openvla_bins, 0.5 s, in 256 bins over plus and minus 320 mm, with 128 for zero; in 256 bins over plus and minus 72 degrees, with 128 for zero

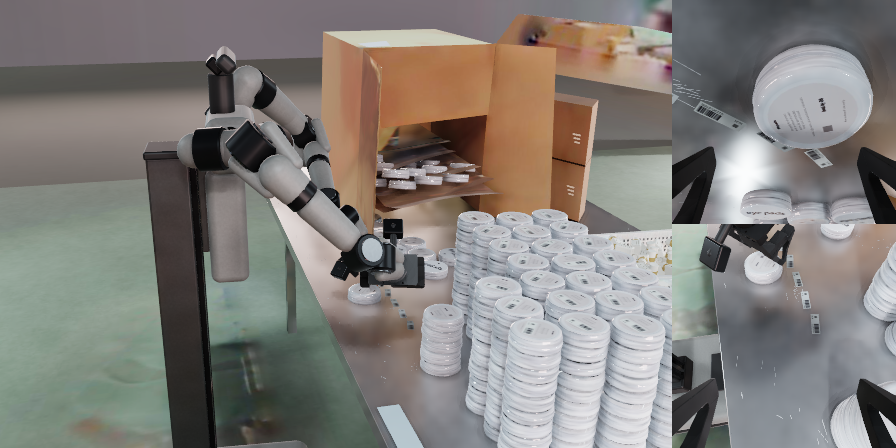R 121 117 1605, 2 26 97, 100 1 -3, 89. L 88 143 1959, 23 81 54, -75 -21 63, 89. Camera 876, 0 -94 -34

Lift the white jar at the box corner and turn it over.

128 128 128 128 128 128 255 171 117 157 128 118 125 255
